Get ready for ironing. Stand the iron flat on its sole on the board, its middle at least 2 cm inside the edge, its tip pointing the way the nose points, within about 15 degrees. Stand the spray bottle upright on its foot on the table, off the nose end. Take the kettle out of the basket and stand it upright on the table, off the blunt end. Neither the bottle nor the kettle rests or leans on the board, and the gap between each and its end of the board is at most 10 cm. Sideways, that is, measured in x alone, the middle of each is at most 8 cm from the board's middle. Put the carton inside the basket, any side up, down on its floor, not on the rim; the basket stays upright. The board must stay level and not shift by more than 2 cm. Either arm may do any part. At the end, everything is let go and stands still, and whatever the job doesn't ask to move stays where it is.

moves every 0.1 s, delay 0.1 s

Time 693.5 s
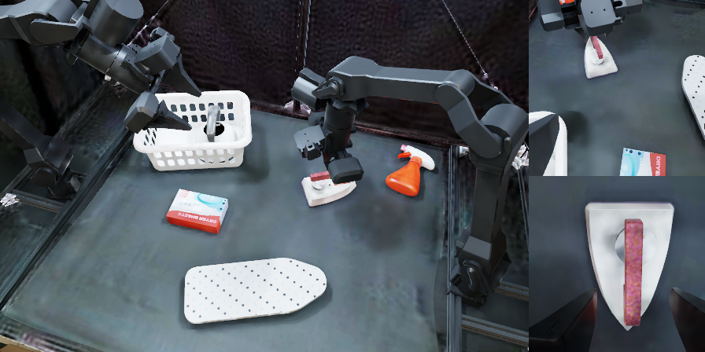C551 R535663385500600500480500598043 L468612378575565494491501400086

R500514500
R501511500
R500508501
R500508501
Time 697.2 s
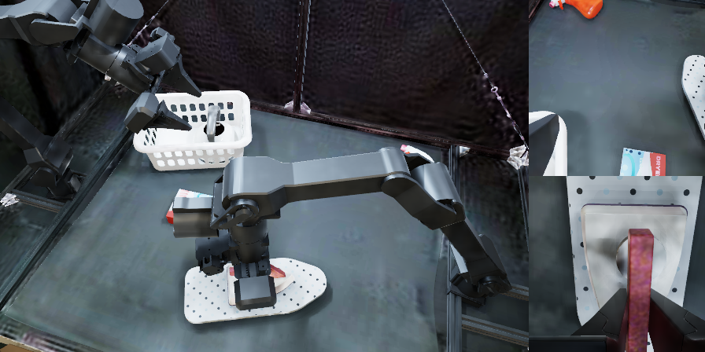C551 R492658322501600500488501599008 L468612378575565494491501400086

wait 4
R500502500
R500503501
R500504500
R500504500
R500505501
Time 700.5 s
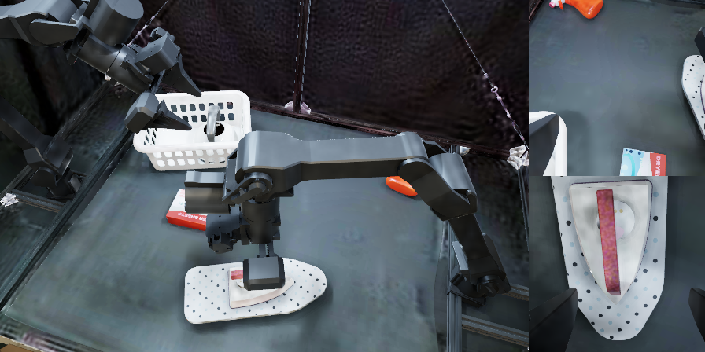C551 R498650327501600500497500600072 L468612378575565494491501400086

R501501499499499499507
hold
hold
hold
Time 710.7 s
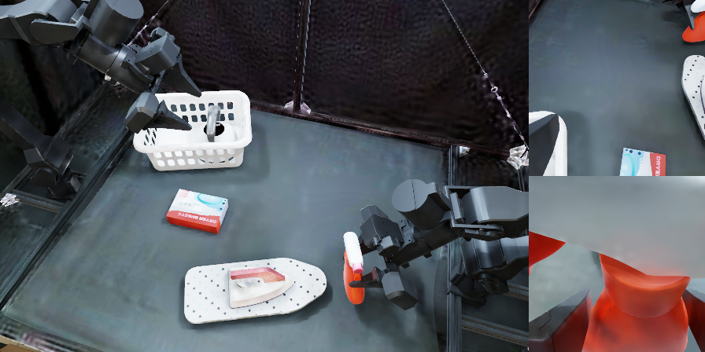C551 R535660321426566487493512599049 L468612378575565494491501400086

R501492480506488512490
R501496488503493507490
R500498496501497503490
hold
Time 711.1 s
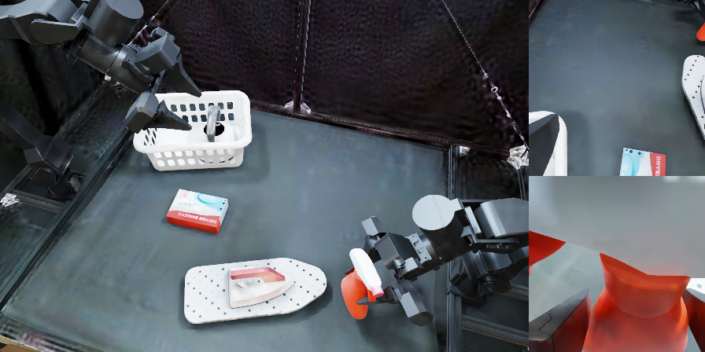C551 R535658313420556480477503597049 L468612378575565494491501400086

hold
hold
hold
R500504500
R499507499
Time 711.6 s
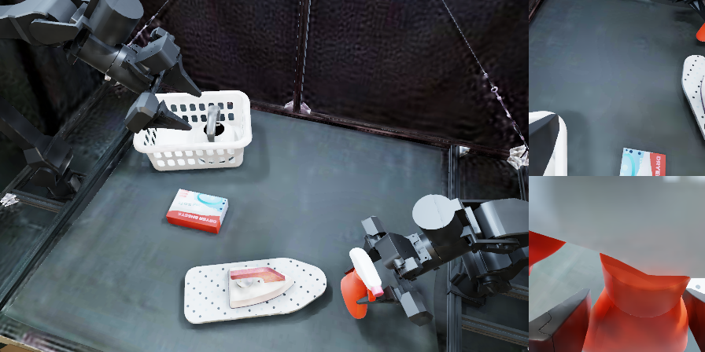C551 R535658314419556480477503597049 L468612378575565494491501400086

R500511500
R500510500
R500509501500499501490
R499507501
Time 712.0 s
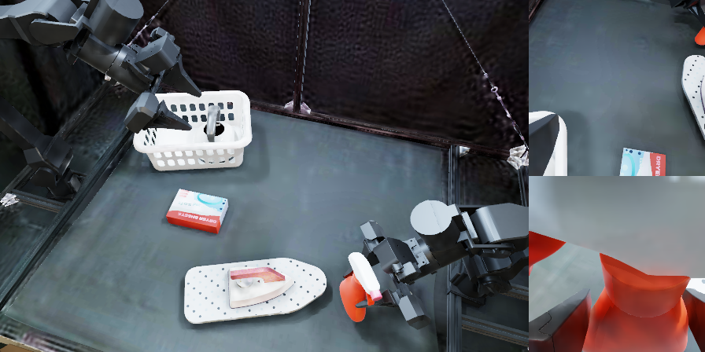C551 R535661313419555479477502597049 L468612378575565494491501400086

R499507501
R500507499
R500506500
R500505500
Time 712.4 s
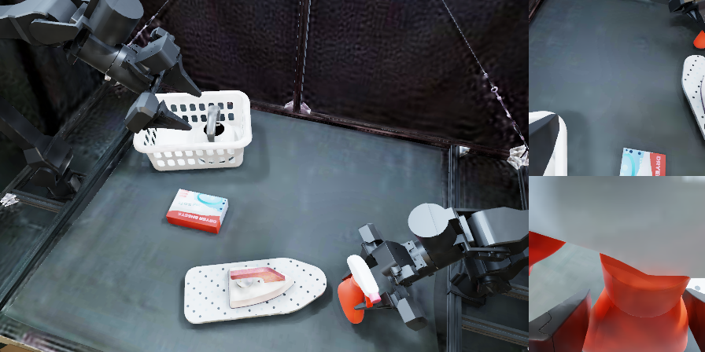C551 R535664313419554478475502597049 L468612378575565494491501400086

R500504500
R500504500
R500505501
R500505501
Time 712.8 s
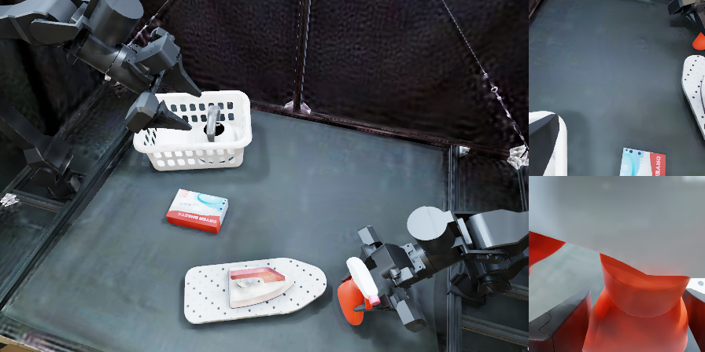C551 R535666313419555478476502597049 L468612378575565494491501400086

R500505500
R500505500
R500505500500499500490
R500505500
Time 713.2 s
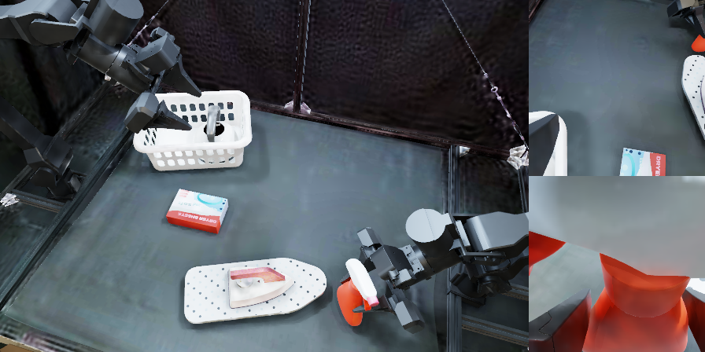C551 R535668313419554479476502597049 L468612378575565494491501400086

R500505500
R500504500
hold
hold
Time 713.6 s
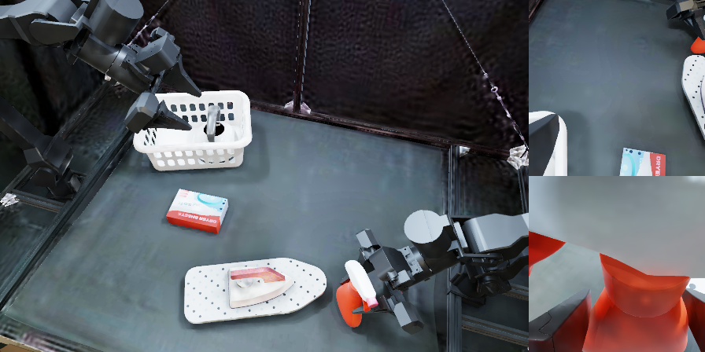C551 R535669313419554478475502597049 L468612378575565494491501400086

hold
hold
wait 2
R500500500500500500524
R500499500500500501524
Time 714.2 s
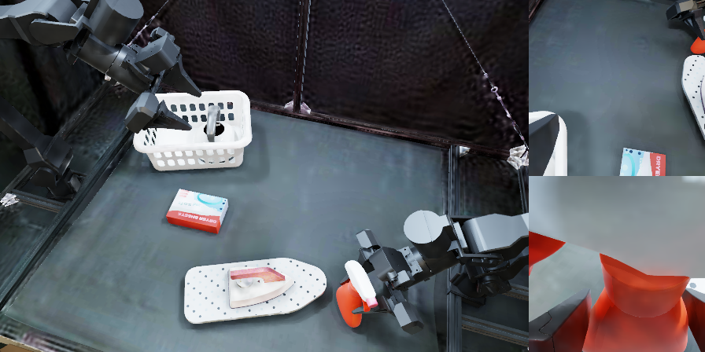C551 R535669313419554478475503597049 L468612378575565494491501400086

R500499500500500501522
hold
hold
hold
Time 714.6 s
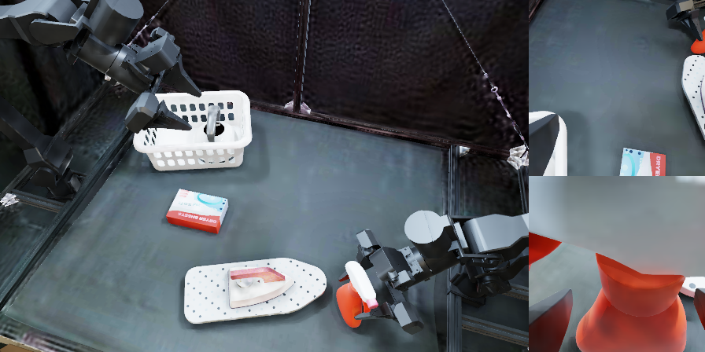C551 R535669313419554478475502597071 L468612378575565494491501400086

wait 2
R509494502
R519486504
R529475507500500498515
R534466509501500498515
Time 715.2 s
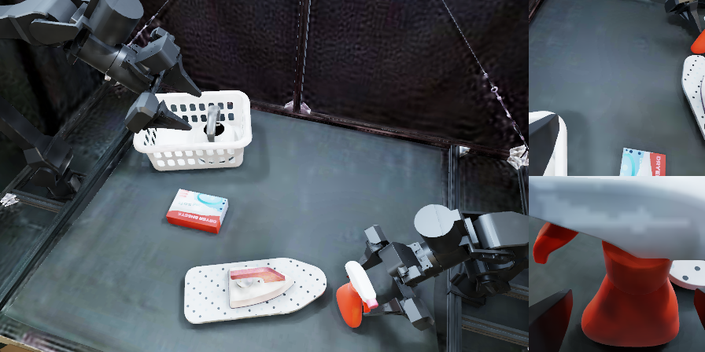C551 R540665315419554478476503597075 L468612378575565494491501400086

R521475506500500500507
R507492501
hold
hold
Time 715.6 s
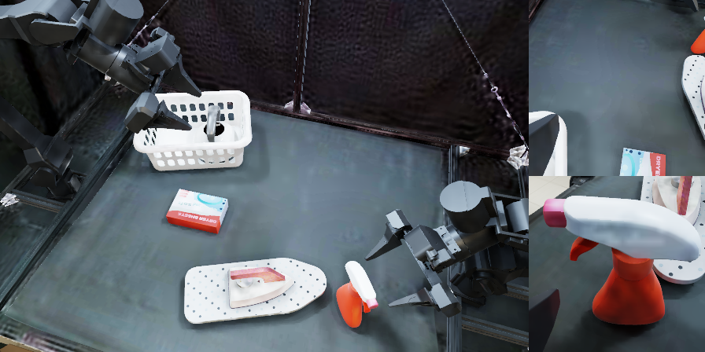C551 R547656316418553478475502597086 L468612378575565494491501400086

hold
hold
L500501502499499501500
L502505506497495502500
L504510512494489504500
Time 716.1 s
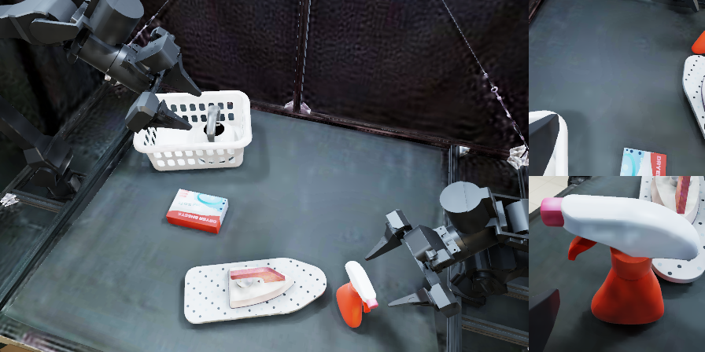C551 R547657316418553478475502597086 L468612379575566495493501400086

L505516518490484507500
L505519524487480509500
L504522528486476509500
L503525531485472510500
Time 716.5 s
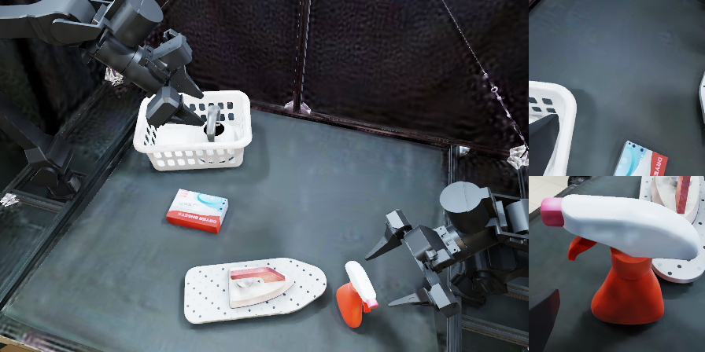C551 R547657316418553478475502597086 L470618387569573502517487402086

L502528534484469510500
L500528536483467509500
L497528537483466509500
L495528536484466509500
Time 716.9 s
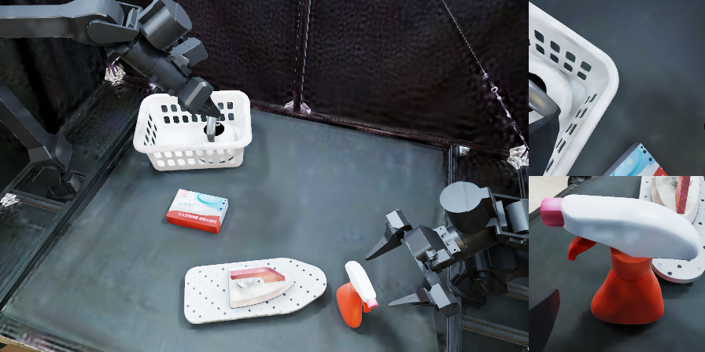C551 R547657316418553478475502597086 L470629400555583513559473424086

L493526536486465508500
L491525533488467507500
L490522529489470505500
L490520524491474505500
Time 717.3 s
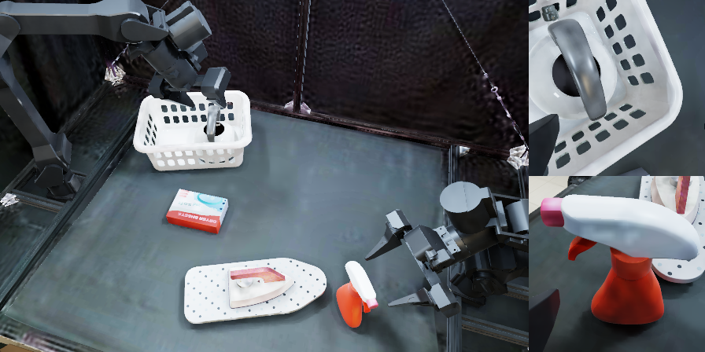C551 R547656316418553478475502597086 L467639414538591519589470465086

L491516521493478504500
L493512515495483503500
L496507509497490501500
L499502503499496501500
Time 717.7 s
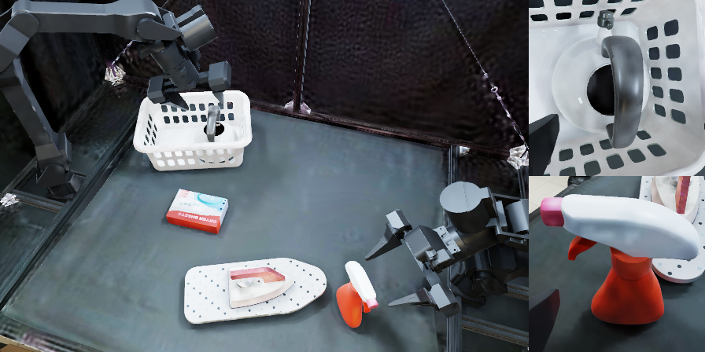C551 R547657316418553478475502597086 L464645421528594520596473494086

hold
hold
hold
hold
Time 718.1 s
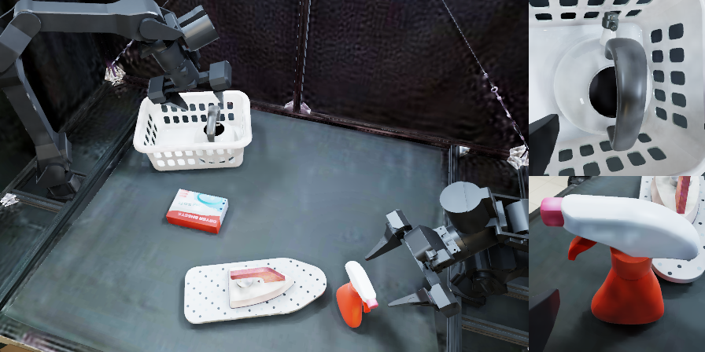C551 R547657316418553478475502597086 L464645422526594520596474495086

L502506501500500500465
L504511503500500500465
L505515503500500500479
L504514504
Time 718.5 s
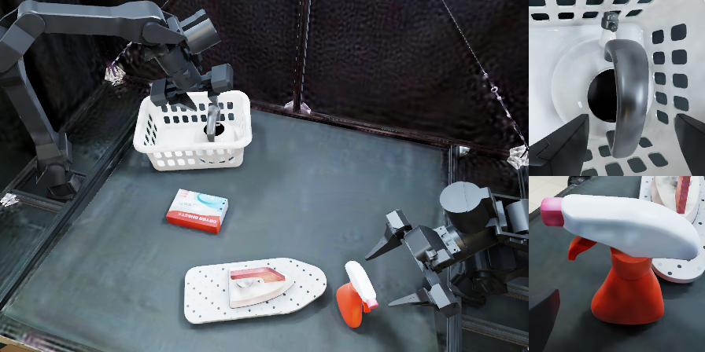C551 R547657316418553478475502597086 L465648422526594520596474496047

L504513503500500500507
L504512503
L505513503
L503511502
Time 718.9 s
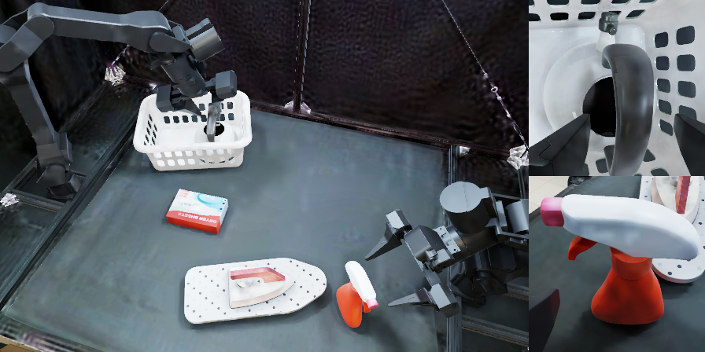C551 R547657316418553478475502597086 L466653424527594520596474496049

L503509501
L502508501
L501505500500500500460
L500502500500500500460
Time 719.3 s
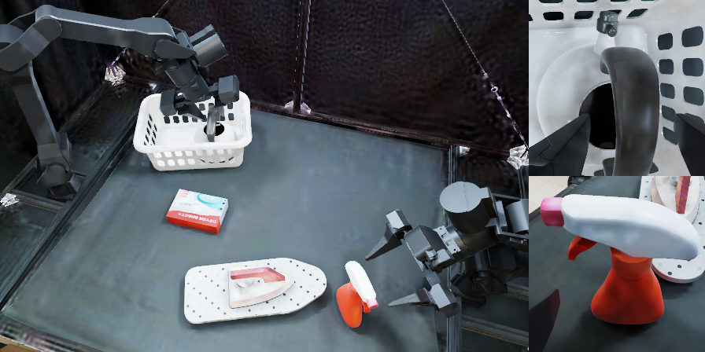C551 R547657316418553478475502597086 L467657424527594520596474496043

L500500500500500500472
L500500500500500500489
L500500500500500500489
L500500500500500500489
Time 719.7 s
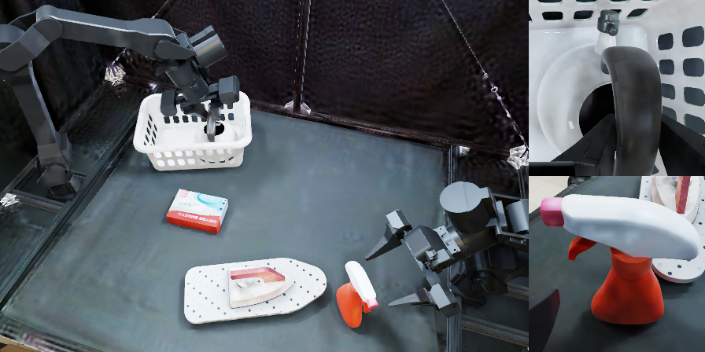C551 R547657316418553478475502597086 L468657424527594521596474496020

L499488500
L498476500
L495460499
L491451499
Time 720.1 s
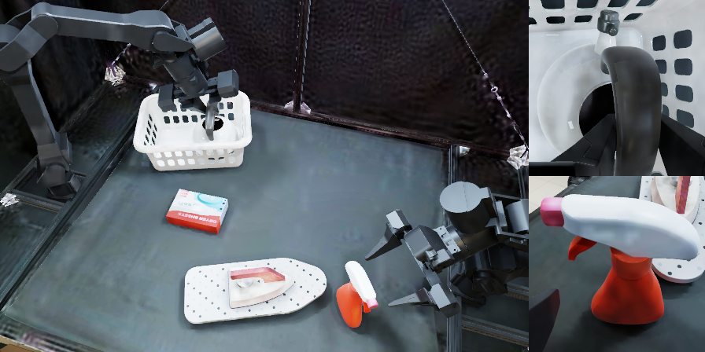C551 R547657316418553478475502597086 L467651424526594520596474496020

L488444499
L487445500
L487445496500504501490
L487447493500508501490
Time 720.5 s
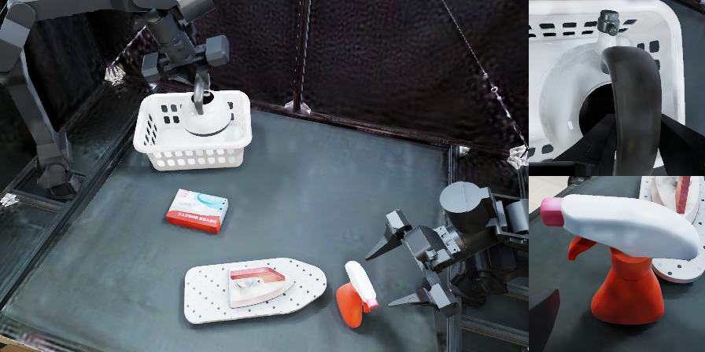C551 R547657316418553478475502597086 L463629424527594520596474495020

L487455480501512498490
L487463470502514495490
L493481478501509497490
L497493493501503499490
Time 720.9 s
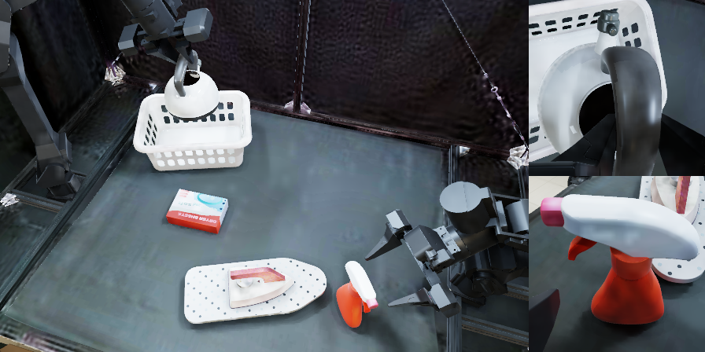C551 R547657316418553478475502597086 L459614418531593518594472482020

hold
hold
hold
hold
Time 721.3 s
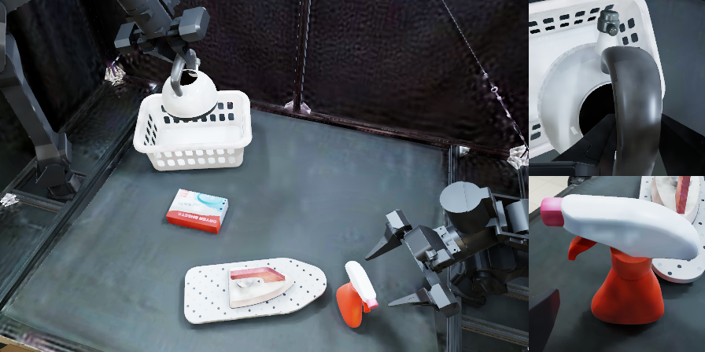C551 R547657316418553478475502597086 L458612416533593517593471479020

L502501495500503500490
L507507483500511501490
L513516466500522502490
L517524448500532503490
L516531433501540504490
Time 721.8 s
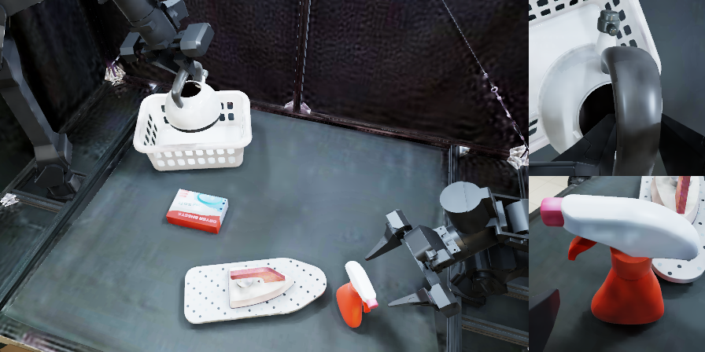C551 R547657316418553478475502597086 L461616407534594511588473460020

L510536420501547503490
L500539412501551502490
L487542409501554502490
L475542411501555502490
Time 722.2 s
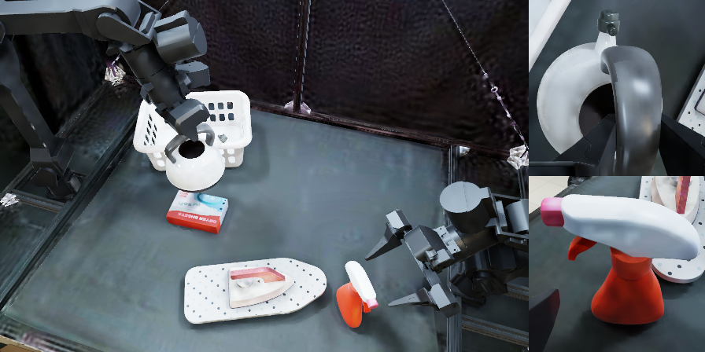C551 R547657316418553478475502597086 L463631374530595490546476414020

L464540417500553501490
L458538427499549500490
L455534440499544499490
L457529454499537499490
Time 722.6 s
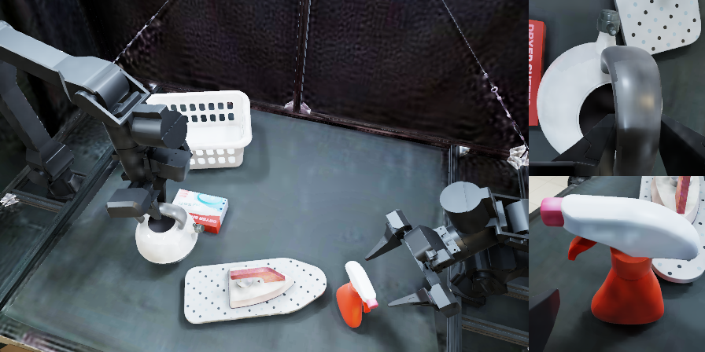C551 R547657316418553478475502597086 L448647343514595472478476405020

L465522468499528500490
L479512482499516500490
L492504493499507500490
L498501499
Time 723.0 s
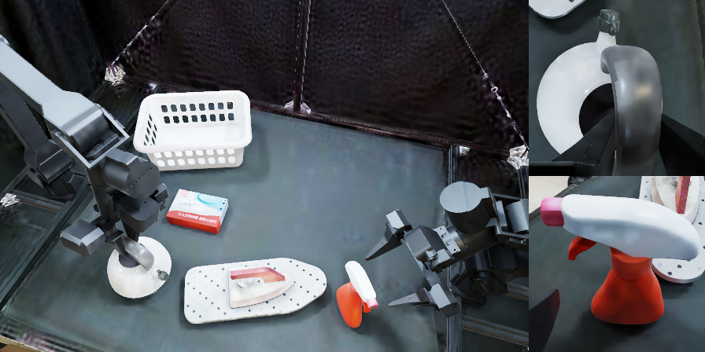C551 R547657316418553478475502597086 L436654332504594468448474418020

hold
hold
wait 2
L500502500
L500504500
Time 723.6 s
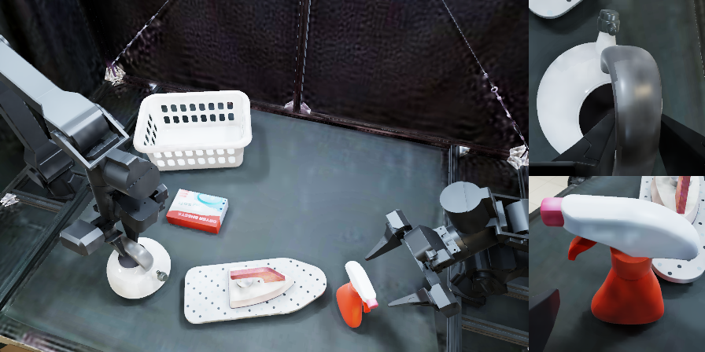C551 R547657316418553478475502597086 L436654332504594467448474419019

L500505499
L500505499
L501505499
L500505500
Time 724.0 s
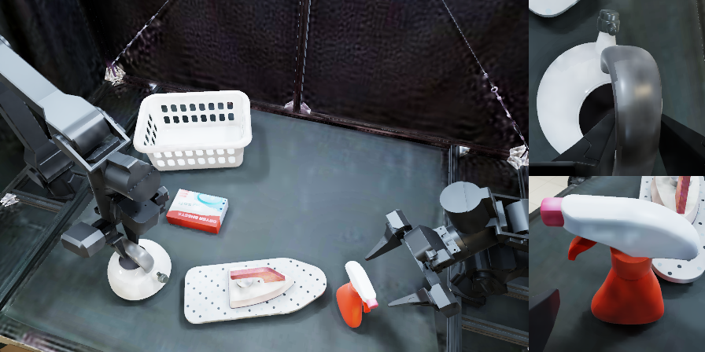C551 R547657316418553478475502597086 L436655331504594467448474419019

L500505500
L500506500
L501505500
L500504500
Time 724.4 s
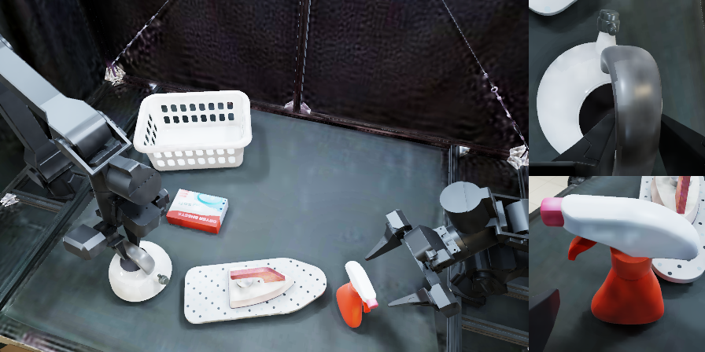C551 R547657316418553478475502597086 L436657331504594467448474419019

L500505500
L500503499
hold
hold
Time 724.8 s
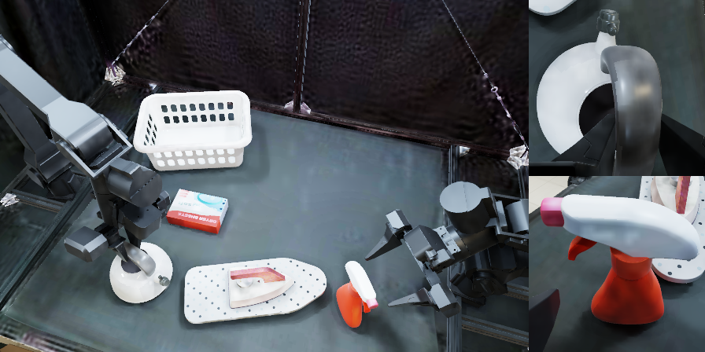C551 R547657316418553478475502597086 L436659331504594467448474419019

hold
hold
L500501500500500499528
L500501500500499500528
L500501501501499500522
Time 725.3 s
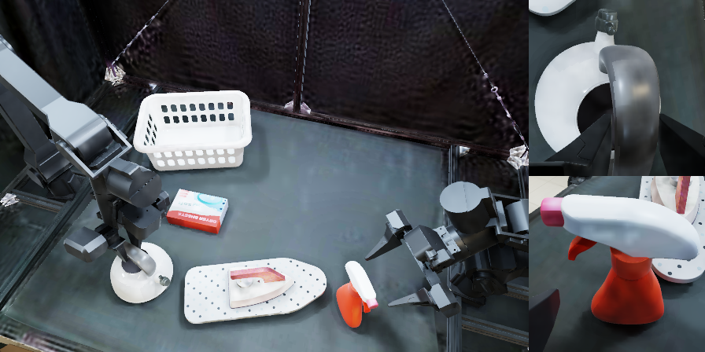C551 R547657316418553478475502597086 L436659331504594467447474419035

hold
hold
hold
hold
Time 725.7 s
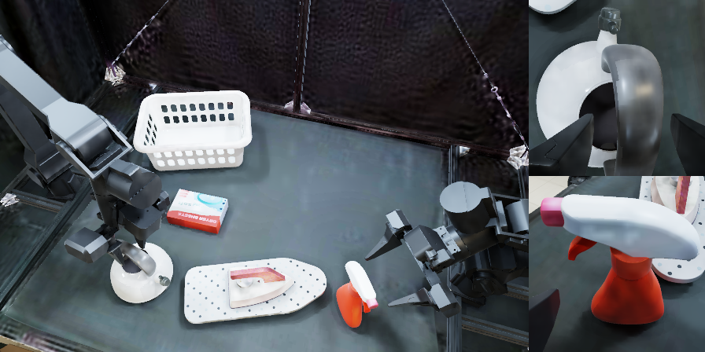C551 R547657316418553478475502597086 L436659331504594468448474419045

hold
L500488504
L500476509499501501500
L510467523499500501540
L517465534500501500540
L513478523501500499527
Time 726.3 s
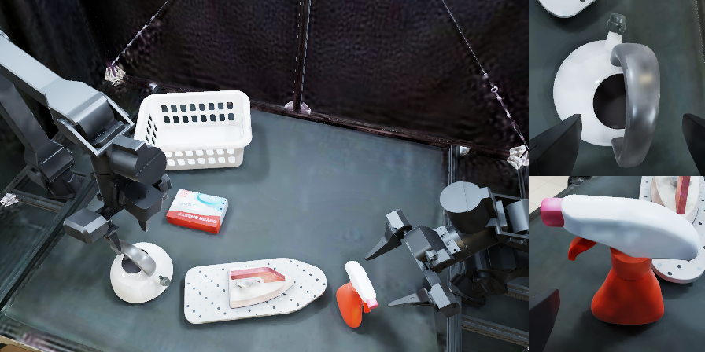C551 R547656316418553478475502597086 L439649337504594467448473419070

L503493508501500500506
hold
hold
hold
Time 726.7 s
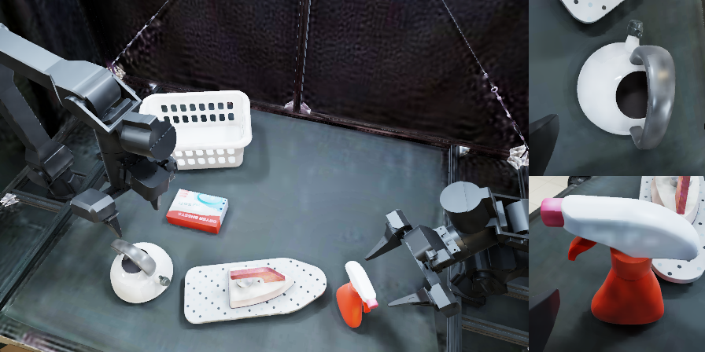C551 R547656316418553478475502597086 L441645341504594467448474419086

hold
L508508507503498501500
L527526527510491502500
L544546552518484503500
L547557570523481504500
